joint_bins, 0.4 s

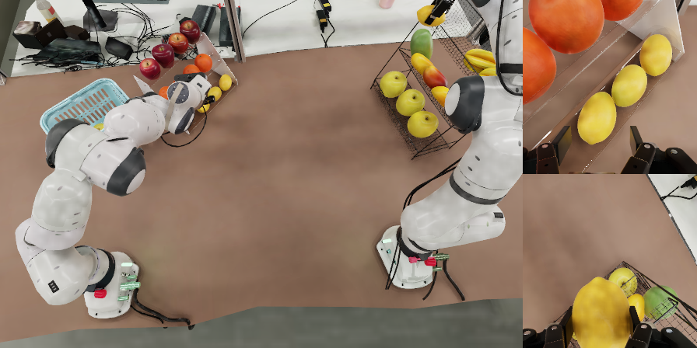R joints -4 20 -13 -66 14 87 -76, 652 -632 462, 6 13 -99, 88 -47 -1, 59. L joints -57 42 28 -109 -6 174 -33, 666 186 90, 53 -5 -85, -1 -100 5, 70. Camera -160 -21 1158, 40 -2 -92, -9 -100 -2

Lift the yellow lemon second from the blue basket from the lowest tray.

123 137 124 141 113 137 111 52 128 127 128 127 128 128 128 198
